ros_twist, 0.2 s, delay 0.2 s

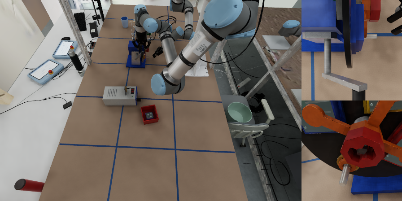R 366 -17 100, 71 38 -59, 14 -90 -41, 34. L 464 125 265, 0 0 -100, -100 3 0, 38. Camera 377 1107 1048, 1 -55 -83, -100 -3 1

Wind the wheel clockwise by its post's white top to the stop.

right_twist: {linear: {x: 0.045, y: 0.018, z: -0.023}, angular: {x: -0.01, y: -0.02, z: -0.01}}
right_gripper: {position: 0.000}
left_twist: {linear: {x: 0.000, y: 0.000, z: 0.000}, angular: {x: 0.00, y: 0.00, z: 0.00}}
left_gripper: {position: 0.038}
